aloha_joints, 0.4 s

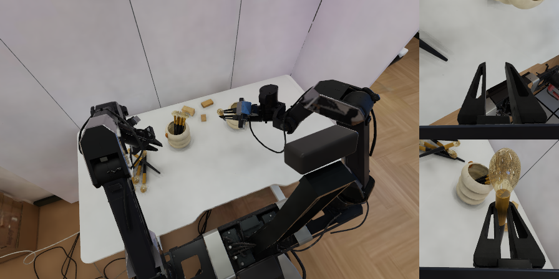R joints 26 123 -47 -57 30 -38, 405 -40 214, 52 81 -25, 80 -36 48, 13. L joints -2 139 -111 63 -34 -3, 405 225 142, -4 -56 -83, 4 -83 56, 25. Camera -44 193 802, 51 -21 -83, -37 -93 0
[-0.028, 2.418, -1.931, 1.105, -0.602, -0.054, 0.25, 0.461, 2.140, -0.821, -0.997, 0.523, -0.667, 0.13]

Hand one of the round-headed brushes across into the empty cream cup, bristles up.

[0.022, 2.298, -1.689, 0.838, -0.401, 0.038, 0.26, 0.351, 2.072, -0.813, -0.935, 0.450, -0.454, 0.00]
